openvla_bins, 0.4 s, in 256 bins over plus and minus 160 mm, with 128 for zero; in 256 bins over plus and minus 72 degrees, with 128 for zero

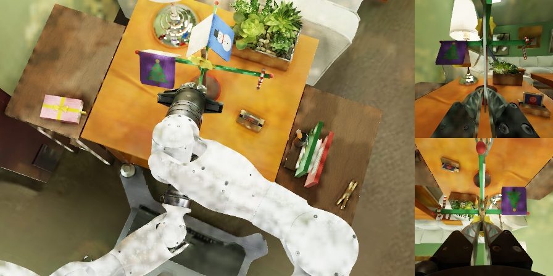R -26 -133 1070, 13 -53 84, -98 -18 4, 8. L -41 -25 1259, 19 -97 16, 98 18 -4, 3. Camera 1336, 0 -22 -98

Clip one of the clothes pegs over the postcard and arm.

128 127 127 129 128 128 93 128 128 128 128 128 128 0
